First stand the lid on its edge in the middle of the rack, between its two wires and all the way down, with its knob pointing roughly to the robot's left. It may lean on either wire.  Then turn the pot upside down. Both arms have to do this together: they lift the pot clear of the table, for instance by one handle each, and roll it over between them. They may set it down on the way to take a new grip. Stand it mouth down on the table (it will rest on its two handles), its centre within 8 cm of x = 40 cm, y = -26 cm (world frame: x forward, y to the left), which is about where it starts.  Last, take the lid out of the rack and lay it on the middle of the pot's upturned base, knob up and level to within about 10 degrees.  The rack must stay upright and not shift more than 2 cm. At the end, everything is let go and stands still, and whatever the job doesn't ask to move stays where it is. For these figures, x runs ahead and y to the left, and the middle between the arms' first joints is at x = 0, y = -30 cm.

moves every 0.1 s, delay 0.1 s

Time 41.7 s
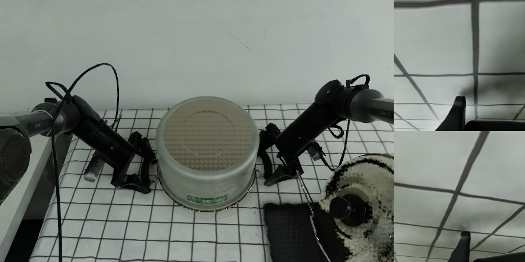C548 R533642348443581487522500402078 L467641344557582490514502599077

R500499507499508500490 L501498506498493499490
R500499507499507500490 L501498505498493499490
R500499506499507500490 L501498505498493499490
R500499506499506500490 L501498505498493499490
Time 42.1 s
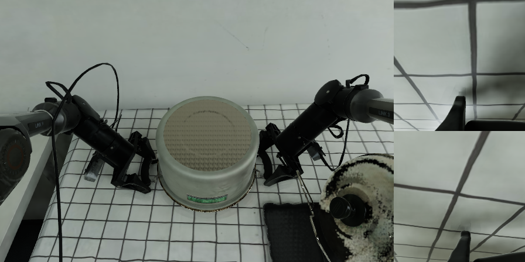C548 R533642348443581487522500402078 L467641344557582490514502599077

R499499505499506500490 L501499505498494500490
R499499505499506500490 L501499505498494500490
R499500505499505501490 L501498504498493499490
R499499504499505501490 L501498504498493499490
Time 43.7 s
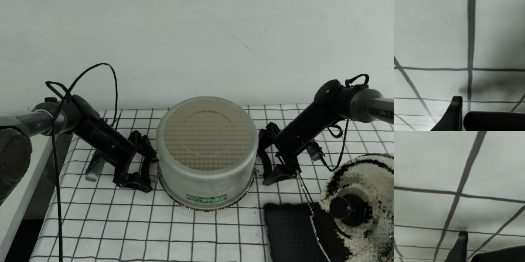C548 R531641350441581491509496400089 L469641347559580495501506600090

R505503492506485499500 L495503490506516502500
R507503488508479498500 L494504485508522503500
R506503489508480499500 L495503486508521503500
R505502490507482499500 L496502488507519502500
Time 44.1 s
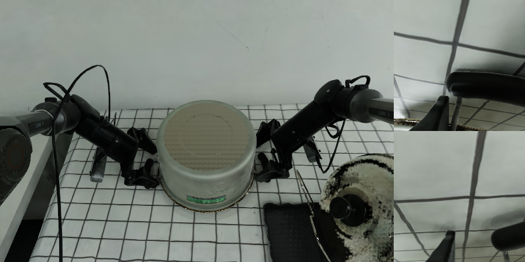C548 R531641353440580495499493400099 L469640350560580499491508599100

R508492494509486499500 L491493490508513502500
R511483498510491500500 L487485494510508502500
R517465504515495499500 L479469497514500503500
R521448512520498499500 L474455502519496504500
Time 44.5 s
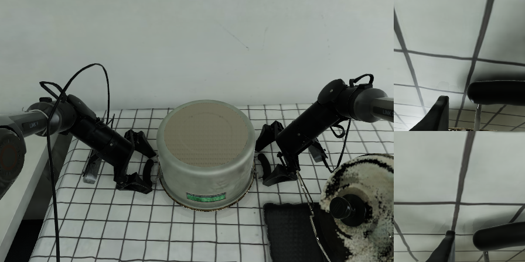C548 R534640350442581492505495400099 L466639346558582496497507600100

R513445518525493497500 L473447505521494503500
R505451521527487494500 L475446506520493503500
R500462516525482492464 L480449504518494501500
R498466512524480492464 L485451503517495500500
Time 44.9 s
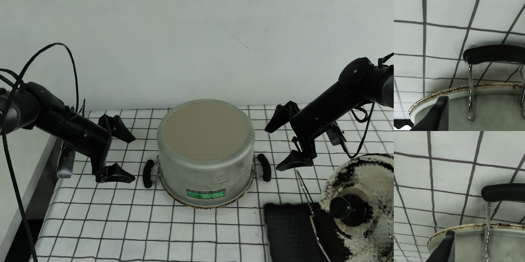C548 R540627353446584504507509401093 L458623345555583514486493599100

R495470508521482494478 L490460504515497500500
R496470503520481494500 L493460503515498500500
R498469500520480493500 L495458501515498500500
R498472500519481494500 L496461501514499500500
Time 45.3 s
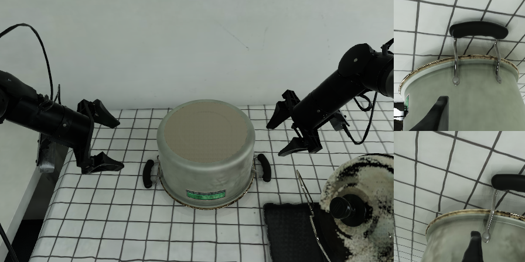C548 R540621354453588509521521405065 L454610344554580526477484596100

R499473496518480494500 L498459499515499500500
R500474491518479493500 L501457497515500500500
R500477492516481493500 L502461497514501500500
R501476491517480493500 L504459495515502500500
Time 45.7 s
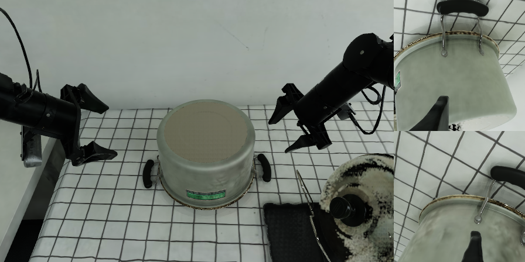C548 R541615351457590512535529411065 L453598343553577537471475592100

R501476488517478492500 L506457493515502500500
R500478489515479493500 L507461493514503500500
R500476488516478492500 L507461493514503500500
R501476484517476491500 L508459492515503500500
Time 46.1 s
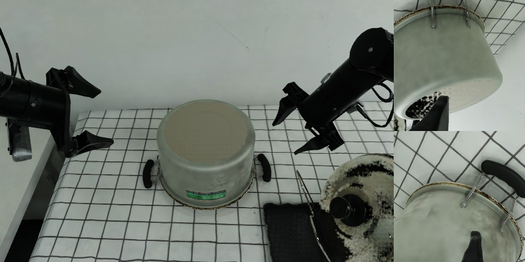C548 R542610346463592515550533420065 L454587340553572546468467589100

R501475479517473490500 L507465494514503501500
R501475478518472490500 L505471496512504501500
R500476477518471490500 L504482499510504502500
R500477476517471489500 L503487501508505502500
